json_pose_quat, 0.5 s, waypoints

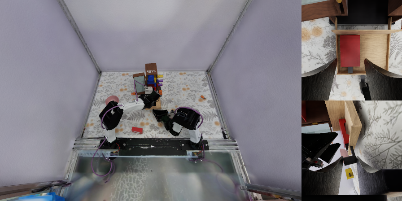R 260 -13 39, 88 39 -27, -25 -10 -96, 33. L 337 37 67, 70 4 -72, 7 -100 1, 62. Camera -173 -1 957, 51 2 -86, 1 -100 -2
{"right": {"position": [0.260, -0.013, 0.039], "rotation": [0.508, -0.665, 0.437, -0.329], "gripper": 0.033}, "left": {"position": [0.337, 0.037, 0.067], "rotation": [0.008, -0.926, -0.033, -0.376], "gripper": 0.062}}

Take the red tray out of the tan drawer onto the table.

{"right": {"position": [0.259, -0.012, 0.037], "rotation": [0.508, -0.670, 0.434, -0.324], "gripper": 0.000}, "left": {"position": [0.335, 0.043, 0.051], "rotation": [0.023, -0.926, -0.034, -0.375], "gripper": 0.063}}
